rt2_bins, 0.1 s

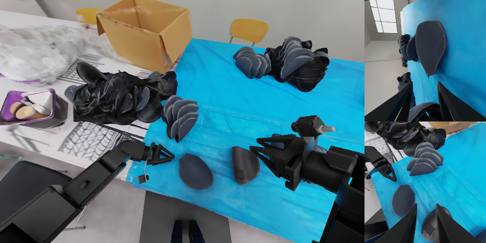R 316 -167 271, 60 51 -62, 64 -76 -1, 29. L 335 72 60, -10 -94 -33, -1 33 -94, 39. Base. Camera 216 25 569, 50 0 -87, 0 -100 0

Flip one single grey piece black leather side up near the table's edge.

0 128 128 128 128 128 128 180 127 127 127 128 125 125 152 128 128 128
